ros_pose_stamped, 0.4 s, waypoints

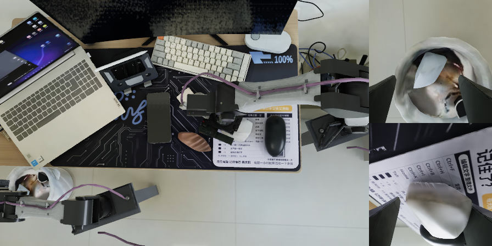R 90 -64 770, -13 11 -99, 72 -67 -17, 76. L 198 975 413, 25 70 -67, 92 -39 -8, 86. Camera -4 7 1724, 17 6 -98, -32 -94 -12
right_pose: {position: {x: 0.0901, y: -0.0643, z: 0.7703}, orientation: {x: -0.914, y: -0.398, z: 0.037, w: 0.076}}
right_gripper: {position: 0.0764}
left_pose: {position: {x: 0.1983, y: 0.9746, z: 0.4132}, orientation: {x: -0.771, y: -0.488, z: -0.320, w: 0.254}}
left_gripper: {position: 0.0858}

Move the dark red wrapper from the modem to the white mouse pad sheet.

right_pose: {position: {x: 0.1054, y: -0.0798, z: 0.8024}, orientation: {x: -0.915, y: -0.391, z: 0.048, w: 0.086}}
right_gripper: {position: 0.0773}
left_pose: {position: {x: 0.1979, y: 0.9535, z: 0.4388}, orientation: {x: -0.817, y: -0.459, z: -0.286, w: 0.202}}
left_gripper: {position: 0.0857}
